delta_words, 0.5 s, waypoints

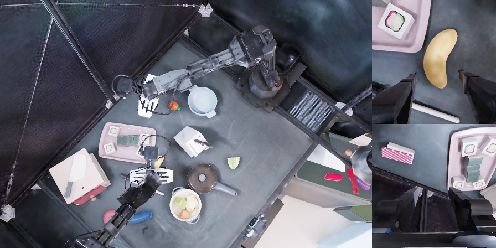R -164 1130 407, -36 93 7, -20 -1 -98, 46. L -135 1242 181, -1 91 42, 100 0 1, 51. Camera 1301, -1 96 28, 100 1 0

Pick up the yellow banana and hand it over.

R left 1 tipaway 0 open 1 L right 2 down 38 tipaway 0 close 1
